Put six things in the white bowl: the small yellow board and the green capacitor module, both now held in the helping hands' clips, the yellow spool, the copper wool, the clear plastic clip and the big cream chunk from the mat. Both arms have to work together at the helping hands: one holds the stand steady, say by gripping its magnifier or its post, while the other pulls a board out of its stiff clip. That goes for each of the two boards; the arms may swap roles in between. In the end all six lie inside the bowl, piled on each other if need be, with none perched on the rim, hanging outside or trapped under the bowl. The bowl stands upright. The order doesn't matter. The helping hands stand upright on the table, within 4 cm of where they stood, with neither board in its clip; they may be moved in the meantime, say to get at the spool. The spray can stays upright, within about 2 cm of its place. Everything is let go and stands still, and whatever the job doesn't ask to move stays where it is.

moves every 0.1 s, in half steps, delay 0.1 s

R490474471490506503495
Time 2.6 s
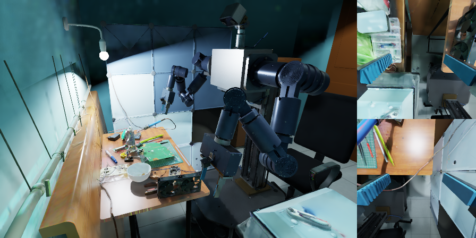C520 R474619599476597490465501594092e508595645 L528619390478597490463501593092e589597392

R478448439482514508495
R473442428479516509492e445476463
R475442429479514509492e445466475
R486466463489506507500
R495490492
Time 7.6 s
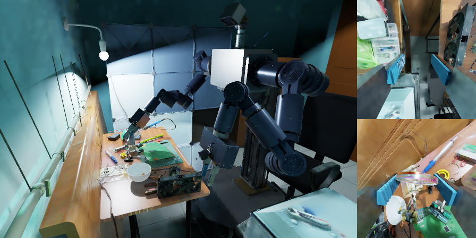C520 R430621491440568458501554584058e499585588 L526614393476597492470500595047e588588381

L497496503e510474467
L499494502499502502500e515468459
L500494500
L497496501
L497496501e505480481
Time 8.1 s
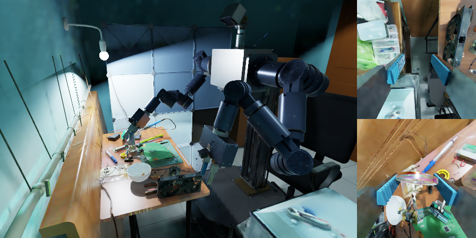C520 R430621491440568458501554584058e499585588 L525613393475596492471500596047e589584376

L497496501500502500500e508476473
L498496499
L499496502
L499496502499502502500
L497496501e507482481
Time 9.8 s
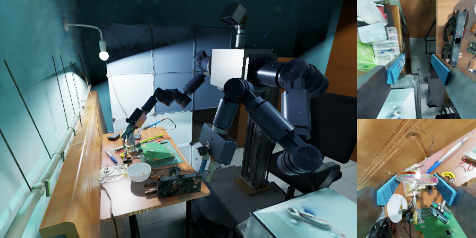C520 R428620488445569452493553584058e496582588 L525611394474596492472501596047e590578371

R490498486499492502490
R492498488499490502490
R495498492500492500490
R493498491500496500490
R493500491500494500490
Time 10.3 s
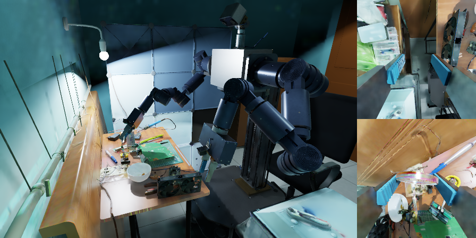C520 R425620485448568449488553584058e494580587 L525611394474596492472501596047e590578371

R495498492500492500490
R495498492
R495498492500496500490
R496498494
R496500494500496500490
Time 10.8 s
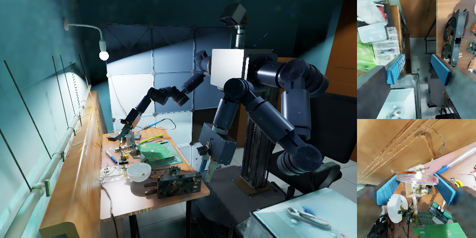C520 R424620484451569446484553583058e493578586 L525611394474596492472500596047e590578371

R498502495
R498500495500496500490e507504492
R498502495e509506493
R498502495
R498500495500496500490
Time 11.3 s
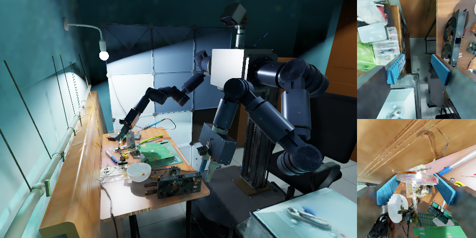C520 R423620482452569445482553583058e493578585 L525611394474596492472501596047e590578371

R500502496
hold
R499502497
R499504497
R500502500
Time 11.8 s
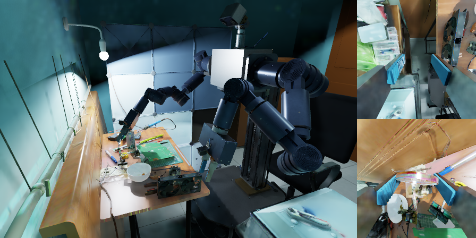C520 R422621482453569444480553582058e493578585 L525611394474596492472500596047e590578371

R500504500
R500506500
R500504500
R500504500
Re508508495
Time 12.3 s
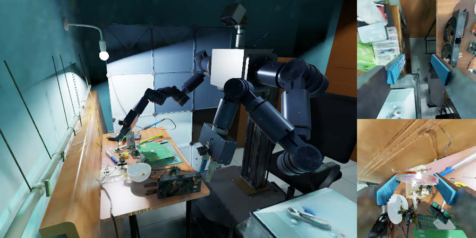C520 R422621481453568444480554582058e494578584 L525611394474596492472500596047e590578371

Re508506495
hold
hold
hold
L499500502502502501500e500500500
L491504507502506501500e497502503
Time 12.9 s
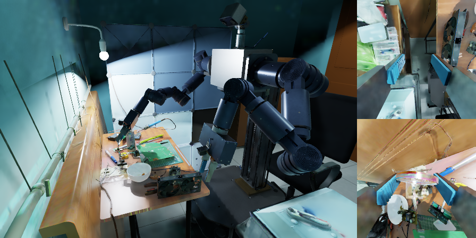C520 R422621481453568444480554582058e494578584 L524611394473596493473500596047e589579371

L482508515502510501500e491504507
L473510520504514501500e488506510
L465512525506518502500e484508515
L456514533506522502500e480510518
L449516539508526503500e475510523
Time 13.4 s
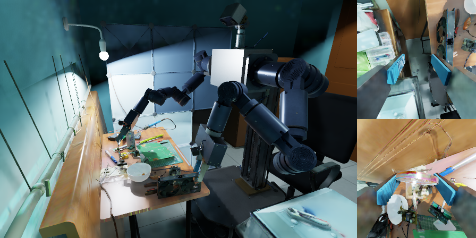C520 R422621481453568444479554582058e494578584 L516614400472596500488497599047e586581374

L445518544507528505500e476512525
L440518546506530507500e473512528
L436518551508534507500e472512530
L432518556509534510500e469510533
L431516560507534511500e468510535
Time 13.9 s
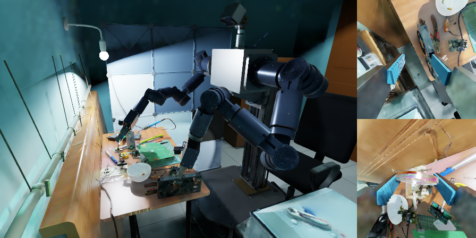C520 R422621481453568444479554582058e494578584 L500620413469594515520491598047e578583382

L430516564506536513500e465508538
L429516565505538515500e466508539
L431514566505538517500e466506541
L430512568505536517500e467504543
L434512569504534518500e467502543
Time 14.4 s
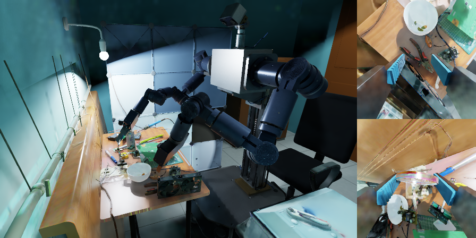C520 R422621481453568444479554582058e494578584 L481625431465588531555493583047e569585392

L436510568503534520500e470500542
L441510568501534520500e470498542
L445508567499532519500e470496542
L448506566499530521500e472494541
L453506564499528521500e477496539
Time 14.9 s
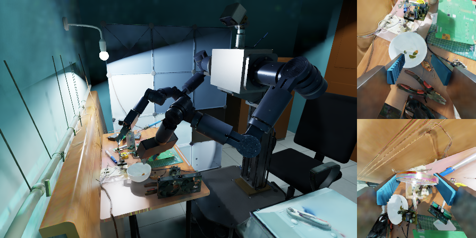C520 R422621481453568444479554582058e494578584 L465628449460581543579506561047e561585404

L460506558499524519500e478494537
L465504555498522516500e481492535
L469504550496520516500e482492532
L473502543499518515500e486492527
L481504535498516512500e487494523
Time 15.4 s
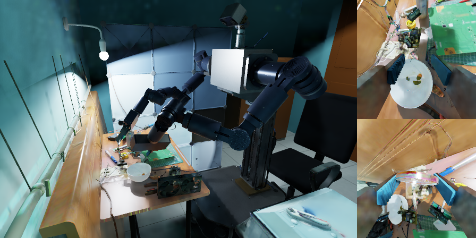C520 R422621481453568444479554582058e494578584 L456630463458576550588521542047e556583412

L483502528498512510500e491496518
L488500521500508506500e493496512
L493500512e497498508
L499500504e501502503
hold
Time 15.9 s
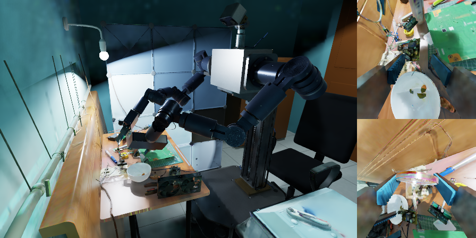C520 R422621481453568444479554582058e495578584 L453630468457574552590526536047e554581416

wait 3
R500502500 L490504505499500502500
R500504500 L481510512
L486506510
L486504510501502503500
L483510513
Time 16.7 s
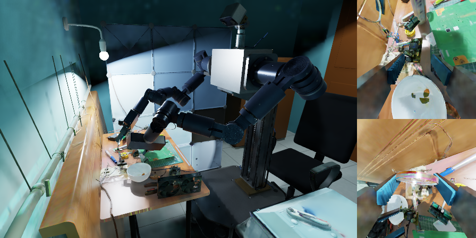C520 R422621481453568444479554582058e495578584 L450632470457574552589528535047e552580418

L485512512
L488510510
L490510511
L492510510
L496506505500500500460
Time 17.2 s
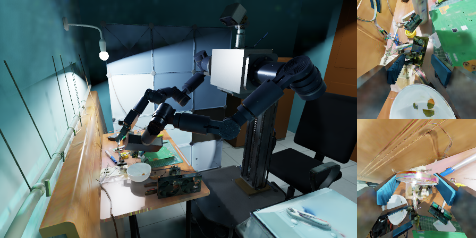C520 R422621481453568444479553582058e495578584 L447635472457574552589528535047e549577421

L499500502500500500460
L500500500500500500468
L500500500500500500468
L500500500500500500468
L509500505
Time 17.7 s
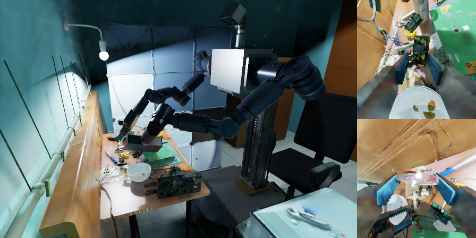C520 R422621481453568444479553582058e495578584 L446635473456574552589528535032e550577421

L518500509
L520498509
L520496509
L517498506
L511496498499500497490
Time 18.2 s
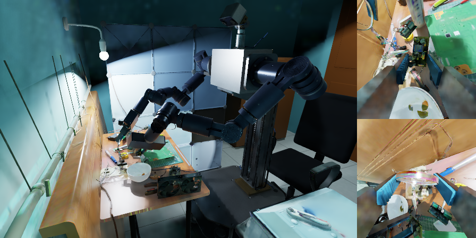C520 R422621481453568443479554582058e495579584 L451633475456573552589528535031e552581421

L509490493499498497490
Re508506496 L505488491498496499490
Re508506495 L505492491
L505492493499498497490
L505492493
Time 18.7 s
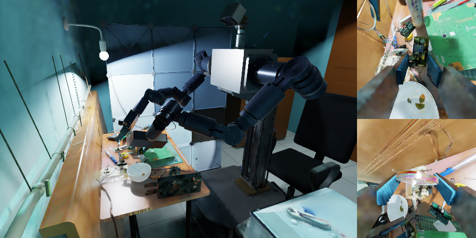C520 R422621481453568444479554582058e496579583 L453631473457575550589526537031e554582420

L504494495498500499490
L504494495
L504494495499498497490
L502496494
L501496496
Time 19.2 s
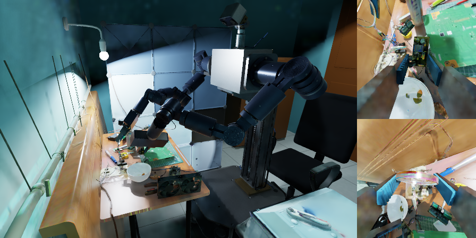C520 R422621481453568444479554582058e496579583 L454630472458576549589525538031e554582419

L503496497
L503496497498498499490
L501498496
L501498496
L503496497
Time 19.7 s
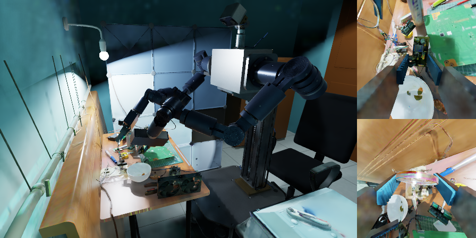C520 R422621481453568444479554582058e496579583 L454628471457576548589526538031e554582419

L503496497
L501498498499498497490
L501498498
L501496496
L501496496
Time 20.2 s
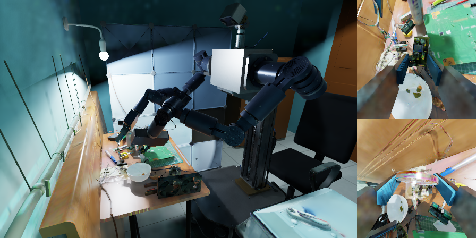C520 R422621481453568444479554582058e496579583 L455628471458577547589525539031e554582418

L501496496
hold
hold
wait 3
L503514456493492491490e496490482
L507536371483476477490e490468445
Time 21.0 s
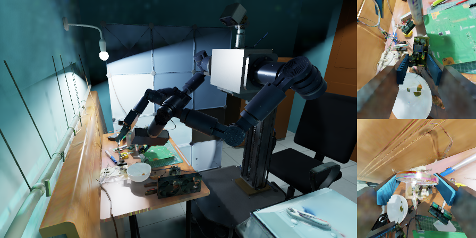C520 R422621481453568444479554582058e496579583 L456628467459579545589523541031e554581416

L507532353481472476490e491464439
L504512427489486490490e496480471
L500502487
hold
hold
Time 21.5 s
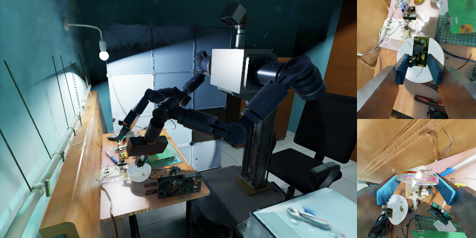C520 R422621481453568444479554582058e496579583 L456633448463587532585518550031e552577409

hold
L499510502
L497520501
L497522501
L497522503
L497522503
L497522503
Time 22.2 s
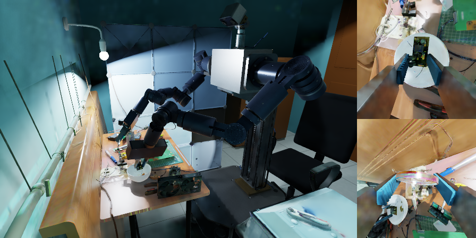C520 R422621481453568444479554582058e496579583 L455638448462587532585518550031e552577410

L497522503
L497522503
L497522501
L497522501
L497524503
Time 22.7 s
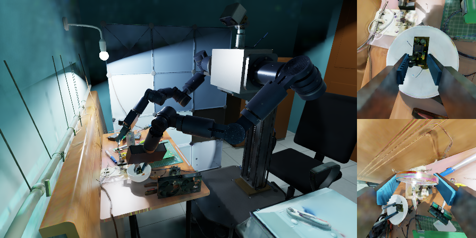C520 R422621481453568444479554582058e496579583 L454644449463587532585518550031e552578412

L497522503
L497512501500500500514
L500504500500500500509
hold
hold
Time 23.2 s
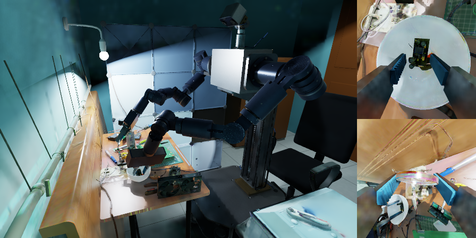C520 R422621481453568444479554582058e496579583 L454647449463587532585518550040e552578412

hold
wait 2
L505456498
L511414493
L500416517504490501507
L487426546508480501507
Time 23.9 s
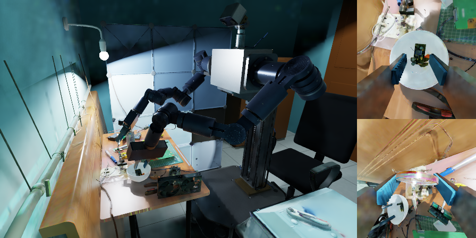C520 R422621481453568444479554582058e496579583 L455634450461587532583517554045e552577412

L480434565508478503511
L478438571508476503509
L489466543506488502500
L497492509
hold
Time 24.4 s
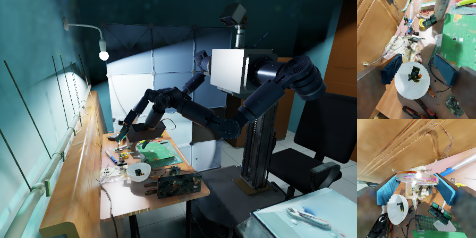C520 R422621481453568444479554582058e496579583 L451622463456584531574515566056e549576419

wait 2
L499502502500498500500e499500502
L497506508501492498500e499502508
L493512514503484497500e498502516
L489516524503478499500e498504523
L486520531503476499500e499504527
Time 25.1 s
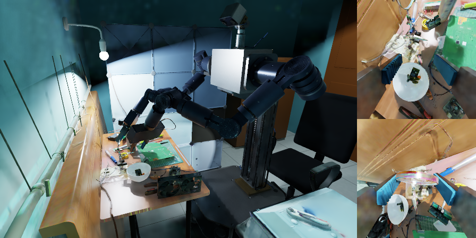C520 R422621481453568444479554582058e496579583 L450624465453584527566513574056e549576421

L484520537506474500500e496504533
L483516541508470503500e498504533
L483512545508470503500e498502535
L484506549509472505500e499500538
L486502550511474506500e499502536
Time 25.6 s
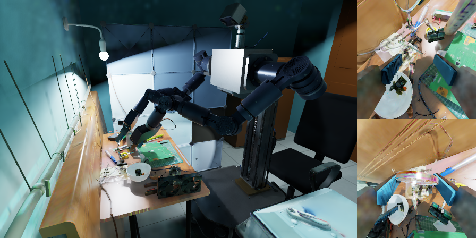C520 R422621481453568444479554582058e496579583 L445628477445581519541507591056e548577430

L486502548511478506500e500500534
L488498545508482507500e502500530
L492494540508486507500e501500526
L493494530507490505500e502500518
L496496518503494503500e500498511
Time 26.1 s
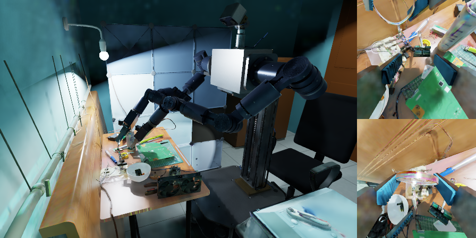C520 R422621481453568444479554582058e496579583 L442627487438577516526501597056e548577437

L499498508e500500504
hold
hold
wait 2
L492510504
L485520505
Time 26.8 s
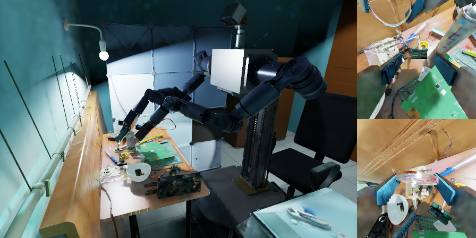C520 R422621481453568444479554582058e496579583 L442629489438577515525501597056e548577439

L490512503
L490510503
L486518503501500498500
L486516503
L487512506
